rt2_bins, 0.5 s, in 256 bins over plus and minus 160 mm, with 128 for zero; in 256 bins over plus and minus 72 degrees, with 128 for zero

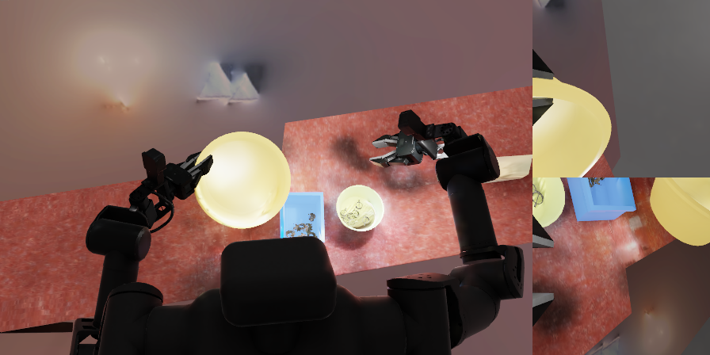R 451 -307 156, 15 71 -69, 96 -28 -8, 44. L 427 154 219, 68 -65 -33, -59 -76 27, 18. Camera 8 9 1280, 32 -1 -95, -4 -100 -1

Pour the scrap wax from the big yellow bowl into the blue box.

0 128 128 128 128 128 128 147 96 213 64 118 154 134 255
